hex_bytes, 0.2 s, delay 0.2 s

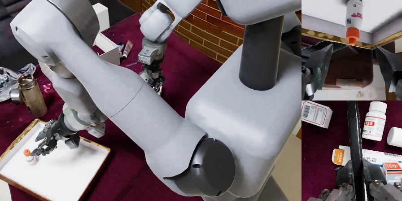R -3 803 727, -6 98 -16, -94 0 35, 14. L -364 804 539, -73 68 2, -2 0 -100, 53. Camera 899, 0 74 68, 100 0 0

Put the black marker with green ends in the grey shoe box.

708A1F74776381C891FFF800800800800800800656
